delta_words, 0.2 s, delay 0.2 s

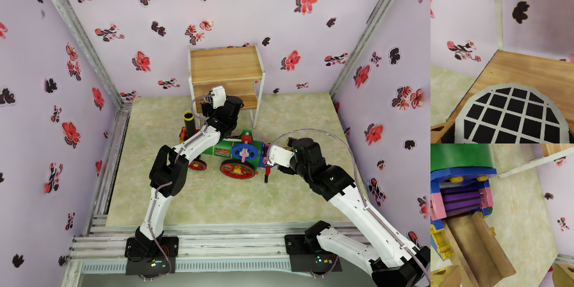R 238 722 409, -14 62 77, 29 -72 64, 60. L -29 741 673, -36 25 90, 93 2 37, 66. Camera 961, -2 85 53, 100 2 0

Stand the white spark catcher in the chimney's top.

R right 0 tipaway 0 open 1 L up 3 away 1 tipaway 1 tipright 1 close 6
